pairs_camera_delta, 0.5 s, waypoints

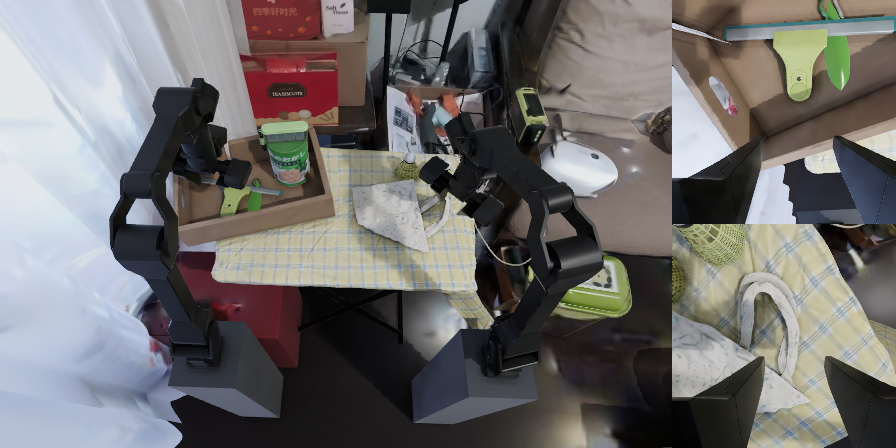R 268 -43 940, -1 41 91, 73 63 -28, 44. L -278 -87 894, -9 48 88, 97 24 -4, 51. Camera 887, -1 -50 -87

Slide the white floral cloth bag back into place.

R: position x=-15 y=+11 z=+14 rotation rx=-7.5 ry=+5.0 rz=+5.8 grip=+1 | L: position x=-4 y=+0 z=-35 rotation rx=+5.0 ry=-0.3 rz=+0.1 grip=+1
